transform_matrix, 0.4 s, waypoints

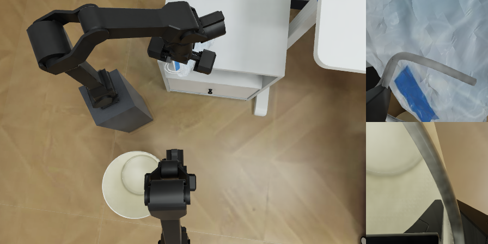R 28 -106 -183, -26 -6 -96, 85 -48 -21, 4. L 261 222 41, -2 0 -100, 71 -70 -1, 63. Camera 155 -6 749, 4 9 -100, 89 -46 -1
right matrix: 0.453 0.852 -0.264 0.028 0.874 -0.482 -0.057 -0.106 -0.176 -0.205 -0.963 -0.183; gripper: 0.004
left matrix: 0.702 0.712 -0.018 0.261 0.712 -0.702 -0.001 0.222 -0.013 -0.012 -1.000 0.041; gripper: 0.063

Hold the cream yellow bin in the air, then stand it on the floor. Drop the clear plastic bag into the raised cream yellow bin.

right matrix: 0.770 0.578 -0.270 0.122 0.611 -0.790 0.050 -0.077 -0.185 -0.203 -0.962 -0.150; gripper: 0.000
left matrix: 0.702 0.712 -0.016 0.262 0.712 -0.702 -0.001 0.222 -0.012 -0.011 -1.000 0.043; gripper: 0.022
